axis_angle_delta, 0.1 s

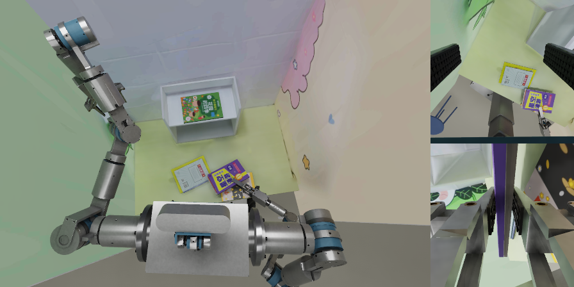R 250 -141 81, 53 80 -29, -28 -16 -95, 16. L 462 389 557, 0 2 -100, 66 -75 -2, 91. Camera 55 -48 1349, 32 2 -95, 4 -100 -1

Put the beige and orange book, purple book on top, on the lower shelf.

right position: 6.0 2.8 0.5; rotation: -0.18 0.00 0.98 5.5; gripper: 0.0
left position: 0.0 0.0 0.0; rotation: 0.50 0.86 0.05 0.1
